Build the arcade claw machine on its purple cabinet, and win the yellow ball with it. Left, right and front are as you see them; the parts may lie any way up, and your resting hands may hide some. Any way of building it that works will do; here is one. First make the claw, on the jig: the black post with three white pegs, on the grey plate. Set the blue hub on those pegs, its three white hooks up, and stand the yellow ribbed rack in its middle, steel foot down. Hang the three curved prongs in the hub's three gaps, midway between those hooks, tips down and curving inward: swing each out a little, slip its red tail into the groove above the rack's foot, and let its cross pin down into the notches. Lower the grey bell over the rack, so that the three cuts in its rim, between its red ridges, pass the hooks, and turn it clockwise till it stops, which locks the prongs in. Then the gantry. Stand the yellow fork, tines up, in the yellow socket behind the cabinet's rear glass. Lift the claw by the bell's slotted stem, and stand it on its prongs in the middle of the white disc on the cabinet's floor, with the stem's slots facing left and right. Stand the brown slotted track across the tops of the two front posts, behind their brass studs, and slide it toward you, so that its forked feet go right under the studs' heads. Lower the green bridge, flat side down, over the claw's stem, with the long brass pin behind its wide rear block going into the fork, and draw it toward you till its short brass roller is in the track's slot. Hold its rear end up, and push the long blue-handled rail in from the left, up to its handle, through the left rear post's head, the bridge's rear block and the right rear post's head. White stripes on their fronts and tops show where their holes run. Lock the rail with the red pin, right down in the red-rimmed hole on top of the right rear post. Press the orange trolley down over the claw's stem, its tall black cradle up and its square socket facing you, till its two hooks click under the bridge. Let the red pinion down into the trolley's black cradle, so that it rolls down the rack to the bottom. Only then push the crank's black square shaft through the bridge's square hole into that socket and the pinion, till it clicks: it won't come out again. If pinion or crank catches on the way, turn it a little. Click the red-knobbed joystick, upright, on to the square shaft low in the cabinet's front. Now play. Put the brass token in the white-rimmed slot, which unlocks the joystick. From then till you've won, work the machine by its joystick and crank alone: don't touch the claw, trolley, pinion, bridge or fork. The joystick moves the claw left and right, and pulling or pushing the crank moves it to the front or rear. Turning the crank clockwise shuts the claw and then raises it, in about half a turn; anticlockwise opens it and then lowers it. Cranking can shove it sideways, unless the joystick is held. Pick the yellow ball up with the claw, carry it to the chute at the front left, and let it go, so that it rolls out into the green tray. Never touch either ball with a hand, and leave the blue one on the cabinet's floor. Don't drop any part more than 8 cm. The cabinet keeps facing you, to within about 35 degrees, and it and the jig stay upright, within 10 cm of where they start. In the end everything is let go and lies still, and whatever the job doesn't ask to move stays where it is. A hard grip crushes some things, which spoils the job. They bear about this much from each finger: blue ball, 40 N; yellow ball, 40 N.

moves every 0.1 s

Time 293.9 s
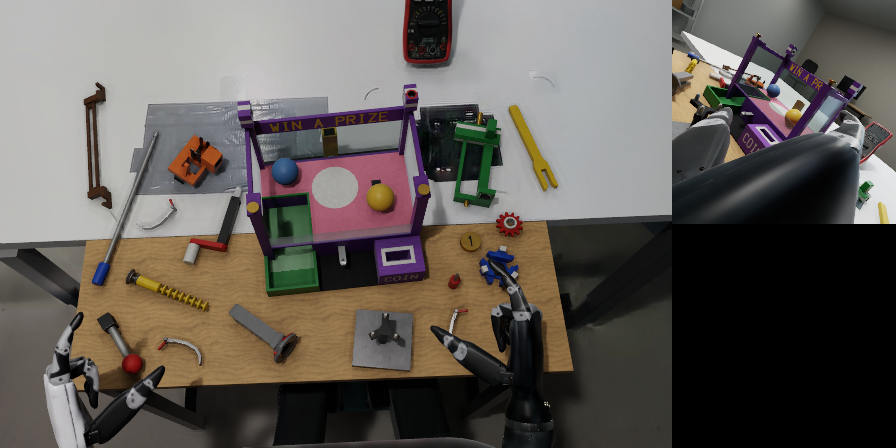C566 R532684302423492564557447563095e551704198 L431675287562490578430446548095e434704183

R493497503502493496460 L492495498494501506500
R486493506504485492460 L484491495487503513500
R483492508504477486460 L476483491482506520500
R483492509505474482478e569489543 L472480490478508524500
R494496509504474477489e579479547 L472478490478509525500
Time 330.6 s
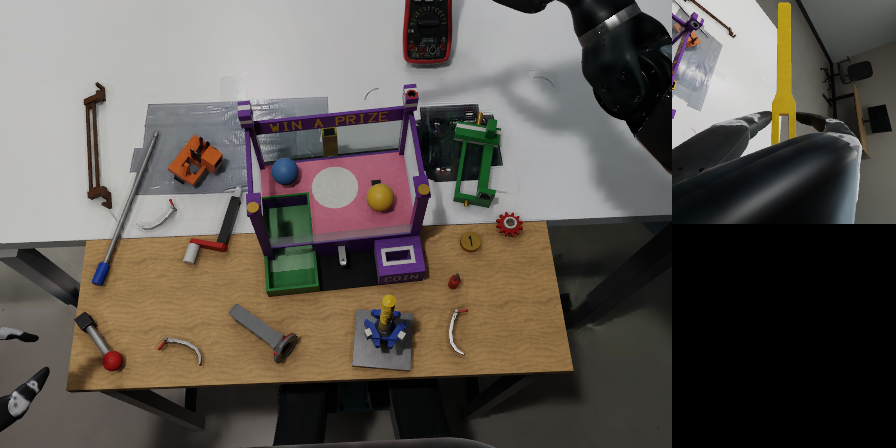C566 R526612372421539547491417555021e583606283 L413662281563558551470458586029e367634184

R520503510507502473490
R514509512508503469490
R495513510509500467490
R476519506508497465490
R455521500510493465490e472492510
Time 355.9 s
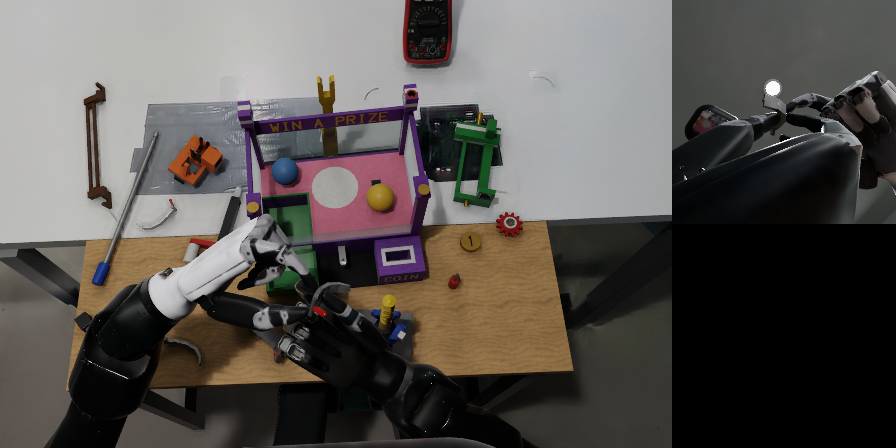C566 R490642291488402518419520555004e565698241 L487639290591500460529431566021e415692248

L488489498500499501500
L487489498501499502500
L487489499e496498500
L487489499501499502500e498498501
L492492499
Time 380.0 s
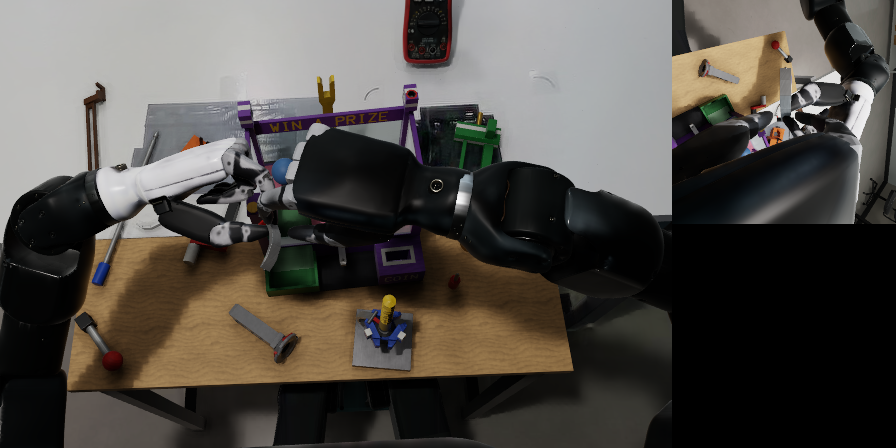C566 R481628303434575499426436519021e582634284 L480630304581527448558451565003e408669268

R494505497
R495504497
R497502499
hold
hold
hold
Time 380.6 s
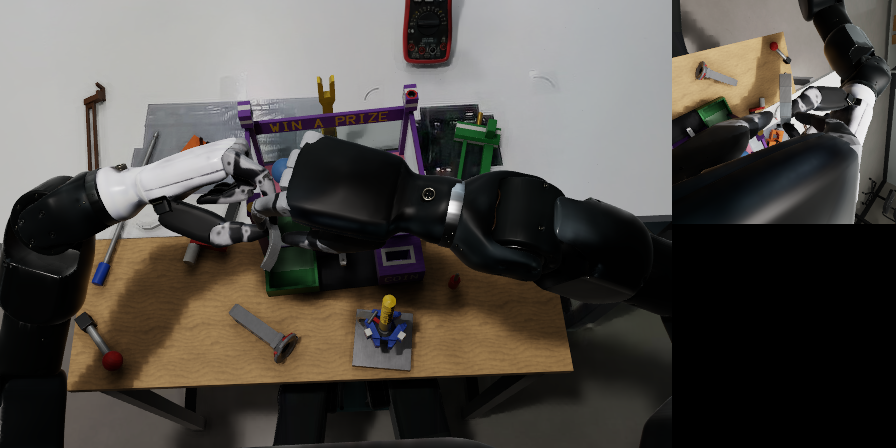C566 R480629302434575499426435519021e581636285 L480630304581527448558451565003e408669268

hold
R501500499500500500476
R503500499500500500476
R503500499500500500494
R502501499500500500495
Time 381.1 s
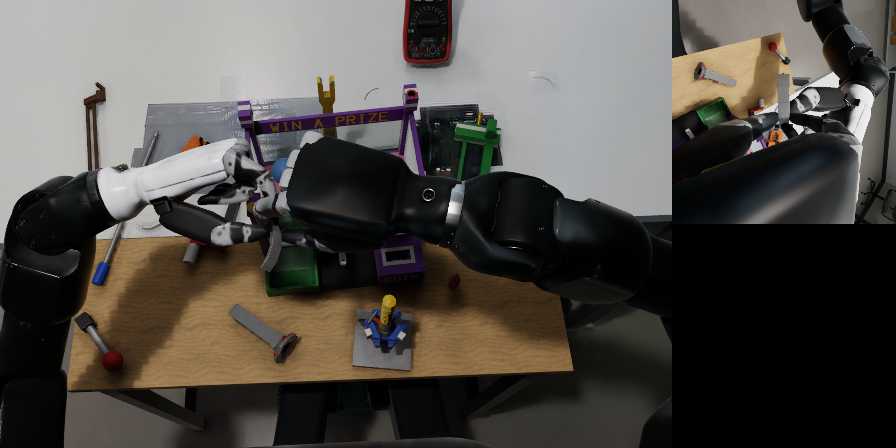C566 R480629302433574499427434519009e581636285 L480630304581527447558451565003e408669268

R501500498500499500495
R501500498500499500495
hold
L500500500500500500521
L500499500500500500521
L500500500500500500514
L500500500500500500505
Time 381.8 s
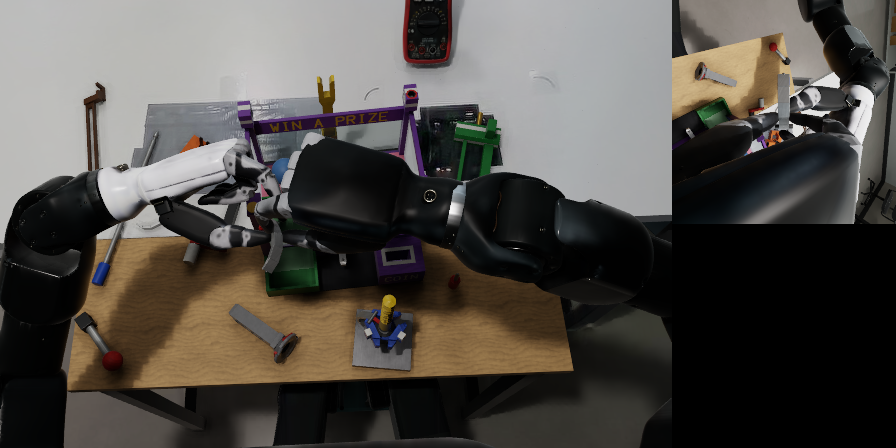C566 R480629302433574499427434519009e581636284 L480630304581527447559451565016e408669268

L496496501
L491492502
L478481506
L468473508
L478480507
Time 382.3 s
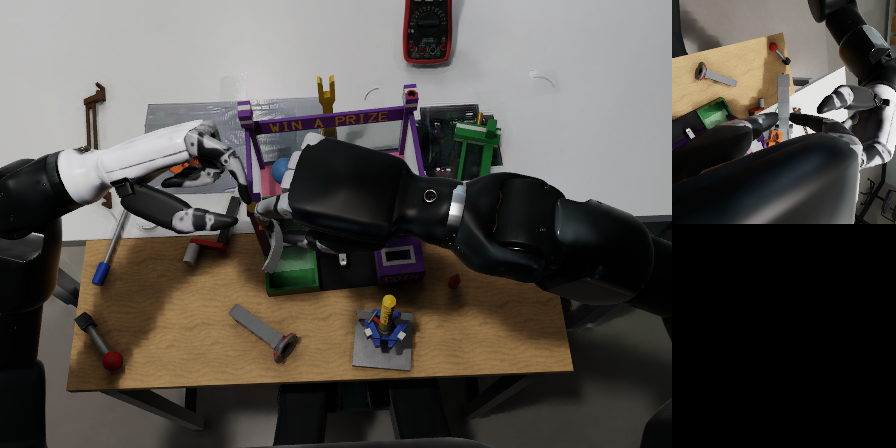C566 R480629302433574499427434519009e581636284 L471623306581526448558451565016e405664269

L492492503
Le496496500
Le496498499
hold
hold
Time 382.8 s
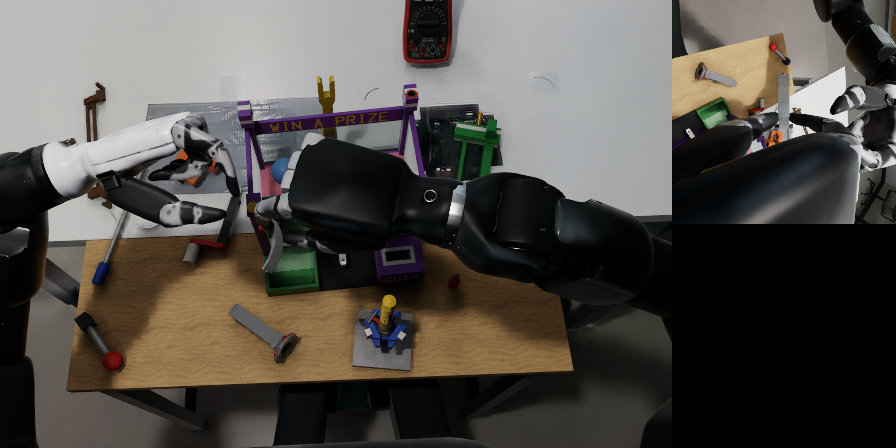C566 R480629302433574499427434519009e581636285 L470622306581527448558451565016e402662269

hold
R494506494502499496495 L492510504499496502500
R488513488505498493495 L484520508498491504500
R481521479510496488495 L475534513497486507500
R476526472513495485495 L471540515496483509500
R472526463518494483495 L467544517496482511500
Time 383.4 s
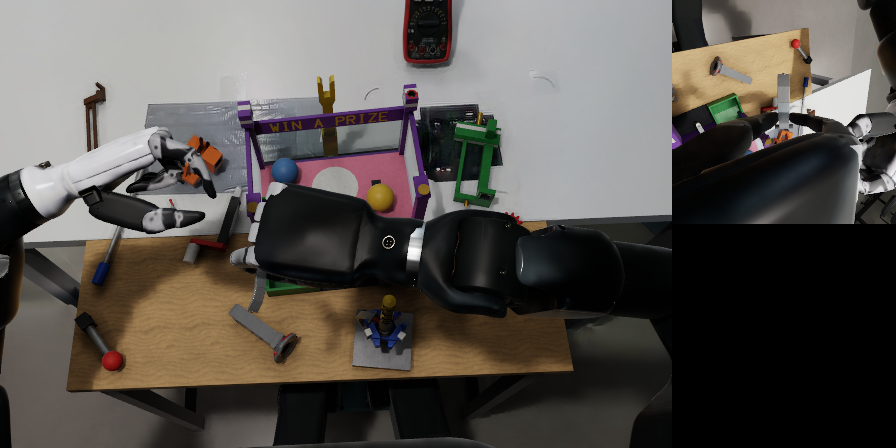C566 R475639294448585508415447508009e575634287 L461634312587534463549459577016e395665261

R470524458521493482495 L466545517496482511500
R473515456521494487495 L466546518497482511500
R476507459520495492495e449498511 L467547518497483512500
R480502464518496497495e452508507 L467547517497483513500
R481502466515497500495 L467546517497483513500
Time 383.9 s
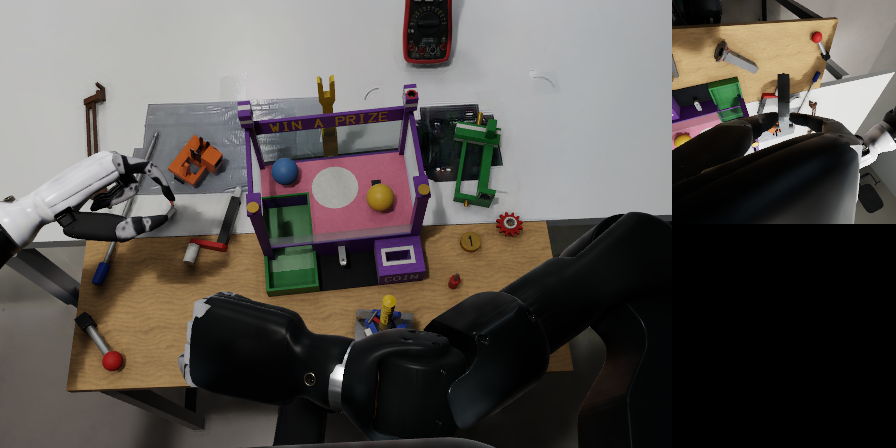C566 R466645279462586534408463489009e557629292 L446654320586549486531470590016e388668250

R490504478516501504495 L467546516497484513500
R495504487516503508495e473543494 L467547517496485513500
R507511504513508510495e496553489 L467547517496486514500
R515516516513510509495 L468546517497486514500
R527527525514513505495 L469545517498487515500
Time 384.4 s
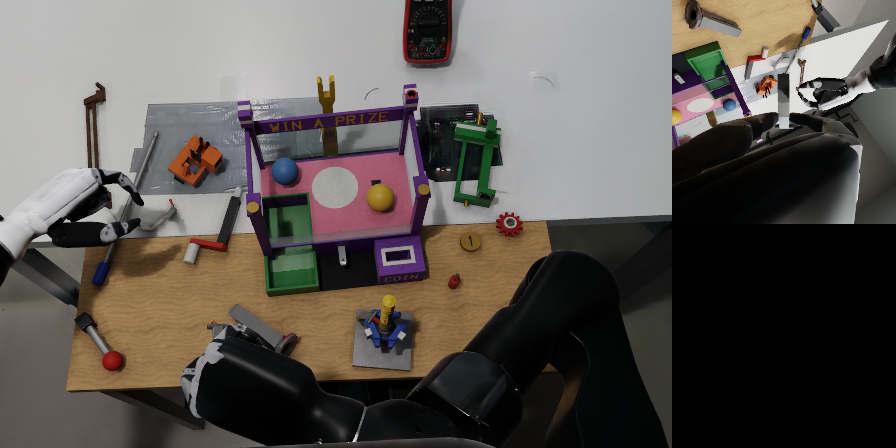C566 R467647280457563565412454486009e551649288 L429678330571570507511479597016e385669244

R535534529515516502495e538565469 L471546516497487515500
R541541524514516497495e539569460 L475538515497489513500
R543547516512516493495 L480530514498492511500
R544548507512516489495 L485523511499495508500
R543549500511514486495e534542453 L490518509499496506500
